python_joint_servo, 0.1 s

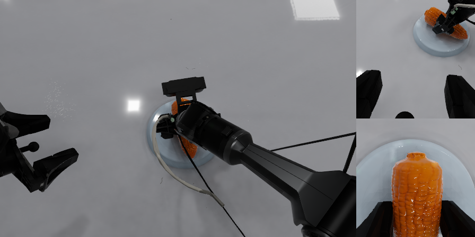R joints 41 126 -96 -17 46 47, 393 -5 48, 44 6 -89, 15 -99 1, 49. L joints 15 65 -38 -66 52 98, 285 229 217, 55 -63 -56, -75 -66 1, 68. Camera 82 19 694, 45 -1 -89, -2 -100 0
right.servo_j([0.715, 2.202, -1.682, -0.298, 0.810, 0.814])
right.gripper.move(0.049)
left.servo_j([0.266, 1.137, -0.667, -1.158, 0.915, 1.707])
left.gripper.move(0.068)

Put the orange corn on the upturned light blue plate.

right.servo_j([0.720, 2.211, -1.690, -0.302, 0.812, 0.810])
right.gripper.move(0.005)
left.gripper.move(0.070)
